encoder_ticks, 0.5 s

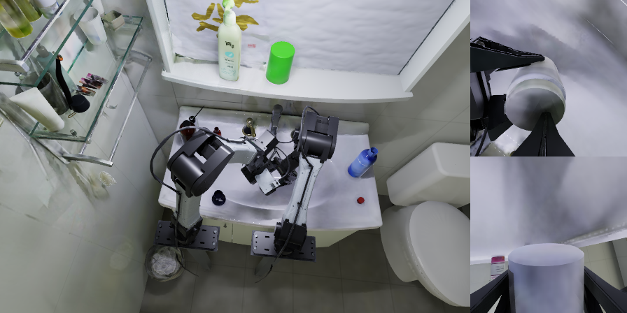R joints -10 143 79 -69 -32 37, 259 -115 53, -47 62 -63, -84 -53 10, 62. L joints -39 104 52 -24 9 102, 249 -76 115, 9 -28 -96, -59 76 -28, 0. Camera -174 -3 1031, 48 3 -88, 10 -100 2
1936,3671,2950,1264,1681,2473,62,1605,3229,2641,1776,2150,3213,0

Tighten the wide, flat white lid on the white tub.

1933,3671,2947,1253,1686,2473,20,1609,3195,2651,1710,2181,3232,70
